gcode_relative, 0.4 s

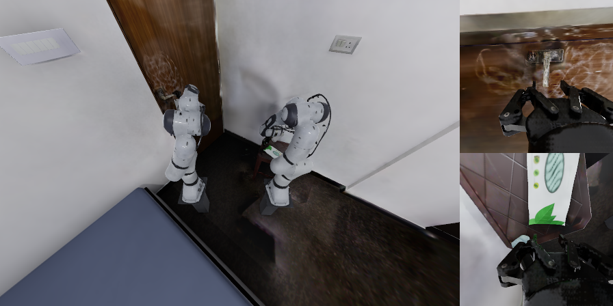R 444 -306 135, 4 4 -100, -69 72 0, 59. L 595 538 549, 57 82 0, 2 -1 100, 65. Camera -457 5 1114, 62 4 -79, 4 -100 -2

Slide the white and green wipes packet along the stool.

T1 G91 G1 X-0.3 Y0.0 Z-15.8 A0.0 B0.0 C0.0 S59.9
T2 G91 G1 X-16.5 Y-23.7 Z-0.3 A0.0 B0.0 C0.0 S66.1
